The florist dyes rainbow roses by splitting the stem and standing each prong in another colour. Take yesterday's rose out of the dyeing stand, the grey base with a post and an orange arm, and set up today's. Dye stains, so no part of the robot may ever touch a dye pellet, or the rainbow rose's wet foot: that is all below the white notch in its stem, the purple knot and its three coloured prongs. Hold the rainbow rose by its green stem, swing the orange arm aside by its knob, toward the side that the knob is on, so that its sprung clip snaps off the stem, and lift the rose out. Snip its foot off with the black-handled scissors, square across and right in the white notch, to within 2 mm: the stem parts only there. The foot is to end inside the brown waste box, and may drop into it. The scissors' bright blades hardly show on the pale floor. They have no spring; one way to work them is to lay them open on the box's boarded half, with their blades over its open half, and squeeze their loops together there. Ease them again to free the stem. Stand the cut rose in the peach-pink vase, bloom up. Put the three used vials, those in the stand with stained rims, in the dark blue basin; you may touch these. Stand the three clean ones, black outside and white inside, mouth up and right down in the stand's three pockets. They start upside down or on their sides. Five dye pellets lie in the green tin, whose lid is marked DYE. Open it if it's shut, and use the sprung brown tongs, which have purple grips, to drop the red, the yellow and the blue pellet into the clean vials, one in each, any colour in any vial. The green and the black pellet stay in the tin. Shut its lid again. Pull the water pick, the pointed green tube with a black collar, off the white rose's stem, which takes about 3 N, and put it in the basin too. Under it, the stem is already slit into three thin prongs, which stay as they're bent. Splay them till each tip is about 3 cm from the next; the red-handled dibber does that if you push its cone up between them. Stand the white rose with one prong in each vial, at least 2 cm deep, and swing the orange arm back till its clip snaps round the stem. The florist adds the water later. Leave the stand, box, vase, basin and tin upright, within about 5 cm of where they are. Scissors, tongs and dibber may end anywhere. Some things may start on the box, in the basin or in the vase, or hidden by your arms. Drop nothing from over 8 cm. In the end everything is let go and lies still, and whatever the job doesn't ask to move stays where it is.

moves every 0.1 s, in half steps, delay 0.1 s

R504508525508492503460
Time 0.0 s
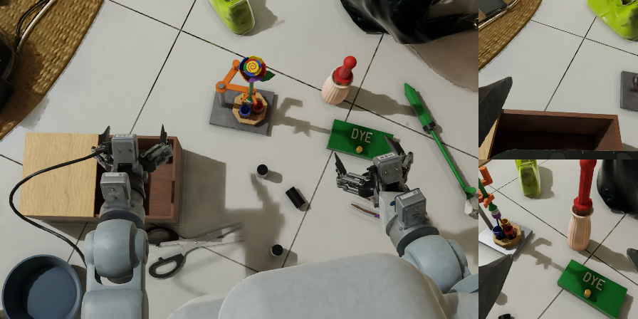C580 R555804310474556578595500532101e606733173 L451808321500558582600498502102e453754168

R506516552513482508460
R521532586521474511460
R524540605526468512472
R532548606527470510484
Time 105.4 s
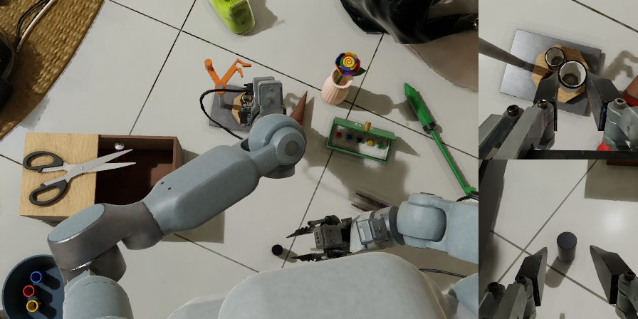C580 R524843260424563486483501599042e639730247 L510840337491589546599505508024e441755254

hold
R496508497 L500504500
R490514498 L500508500
R488518498 L500510500
R490518498 L502508500502502500490
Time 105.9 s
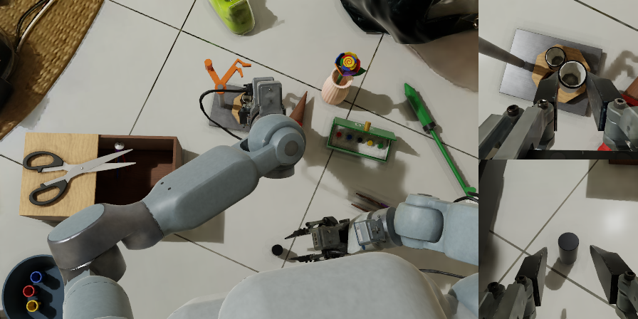C580 R522844259424563486483501599042e638731247 L510840337491589546599505509024e441755254

R492516501 L502508500
R492516501 L500510498
R490516500 L498512500
R488516500 L500512498e498494510
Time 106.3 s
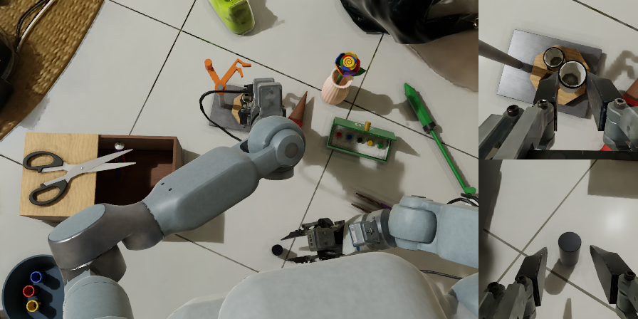C580 R520848258424563486483501599042e635734247 L510842338492588547600505508024e441755254

R488516500 L502512498e498494510
R492512501 L500506502
R492512501 L498508502
R490516500 L500512500
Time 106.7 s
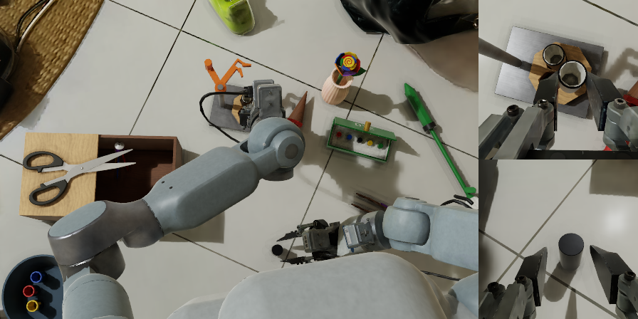C580 R518851258424563486483501599042e633737247 L510844337492588546600505508024e442754255

R488516500 L500514500
R494510501 L502516498
R497502504 L502518498
L500518498
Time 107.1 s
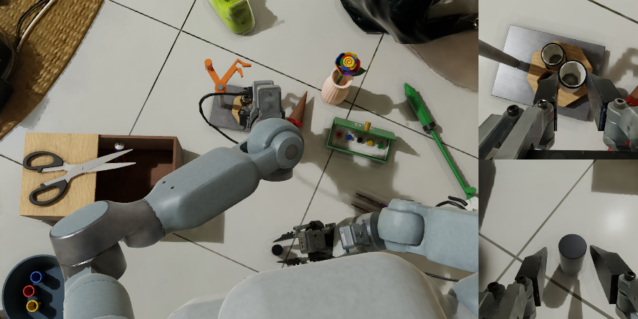C580 R517852258424563486483501599042e632738247 L510846338492588547600505508024e442755255

L500514498
L502512498
L502512498
L502510500e499496508
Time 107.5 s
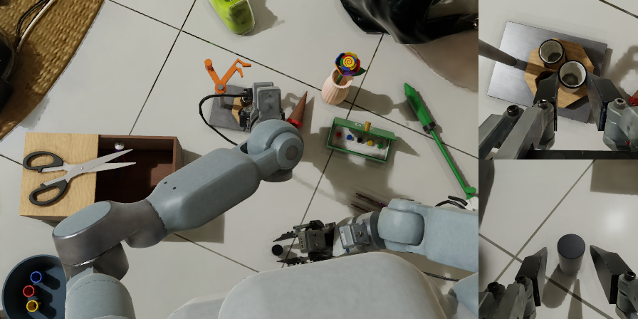C580 R517852258424563486483501599042e632738247 L510848338492588547600505508024e443755255

L500512500502500500490e499494508
L498512500
L498512498502500498490
L498512498
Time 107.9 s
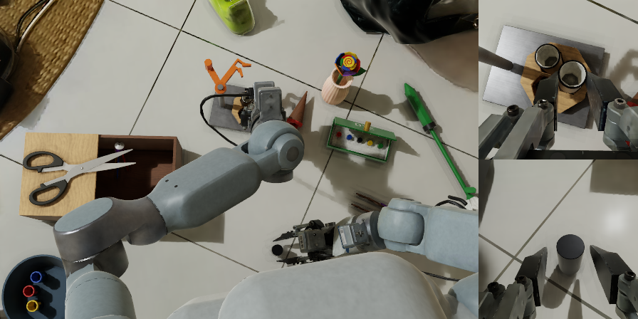C580 R517852258424563486483501599042e632738247 L511849339492587549600504508024e443754256

L497512495502500498490
L499510496504500499490
L499508496506500499490
L499506496506500499490
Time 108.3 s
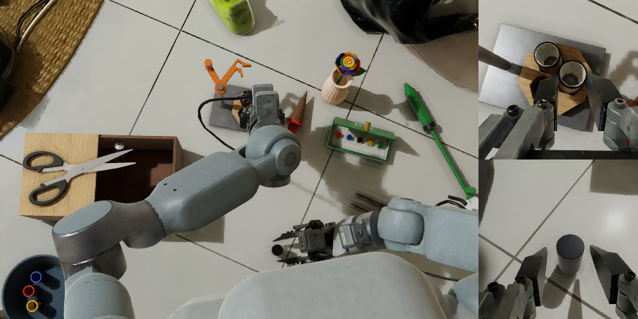C580 R517852258424563486483501599042e632738247 L511850339493586551600503508024e442755255

L499506496504500499490
L499506496504500499490
L498506498506502499490
L500504498
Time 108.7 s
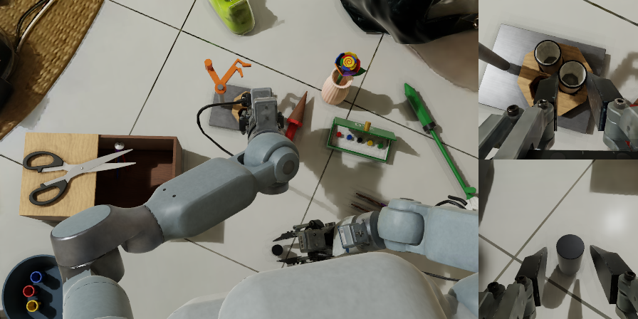C580 R517852258424563486483501599042e632738247 L511851339494584555600501508024e441755254

hold
hold
hold
R500500500500500500460 L500500498500500500515
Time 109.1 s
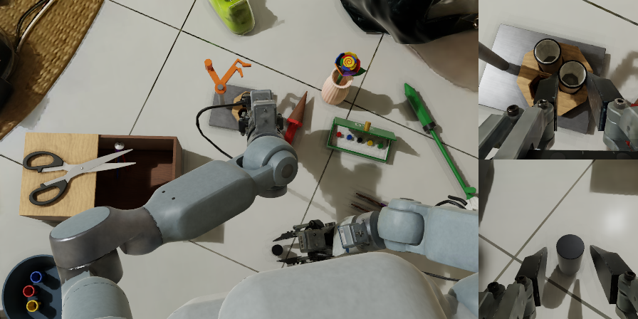C580 R517852258424563486483501599042e632738247 L511851339495583556600501508024e441755253

R500500500500500500460 L500500498500500500515
R500500500500500500471 L500502500500500500513
R500502500500500500478 L498502500500500500505
R500502500500500500478
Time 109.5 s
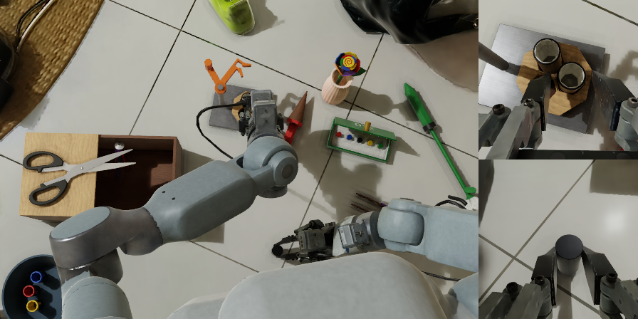C580 R517852258424563486483501599023e632738247 L511851339495583556600501508037e441755253

R502500500500500500478
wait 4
L501472494
L500444488
R500472500 L488412484507500483500
